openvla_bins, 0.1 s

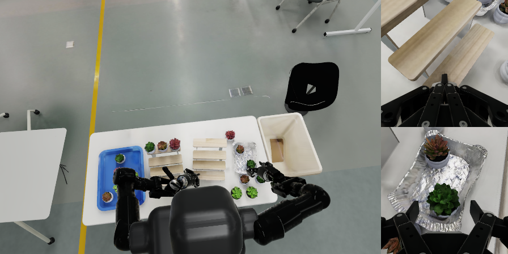R 387 234 1285, -20 -14 97, 93 -34 15, 81. L 44 294 1280, 53 -3 85, 59 73 -35, 0. Camera 1356, -1 -41 -91

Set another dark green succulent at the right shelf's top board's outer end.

127 127 130 128 128 128 232 128 128 128 128 128 128 0
